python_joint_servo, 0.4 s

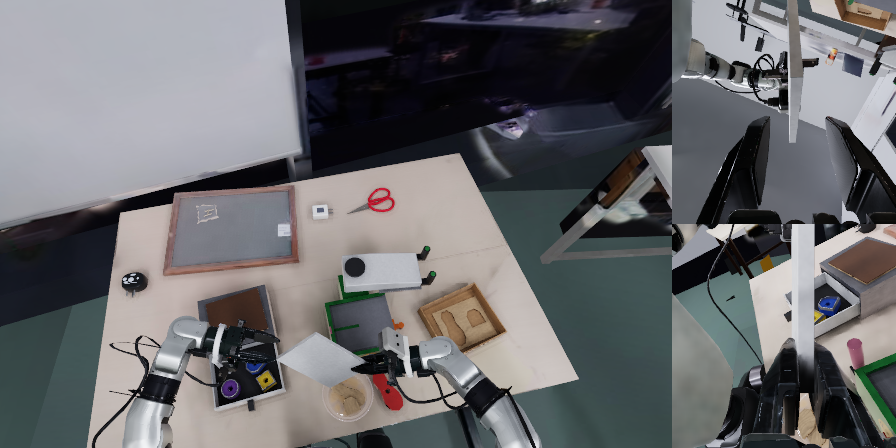R joints -79 -84 83 -15 94 13 56, 226 -51 213, -9 94 -32, 93 -3 -36, 8. L joints -59 85 -50 9 97 -23 85, 247 123 251, -9 -98 -18, 94 -2 -35, 36. Camera 73 -4 1067, 50 1 -87, 3 -100 1
right.servo_j([-1.386, -1.465, 1.443, -0.270, 1.632, 0.221, 0.969])
right.gripper.move(0.008)
left.servo_j([-1.022, 1.490, -0.881, 0.152, 1.702, -0.403, 1.485])
left.gripper.move(0.036)

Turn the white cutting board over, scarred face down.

right.gripper.move(0.000)
left.servo_j([-1.002, 1.468, -0.883, 0.034, 1.657, -0.400, 1.356])
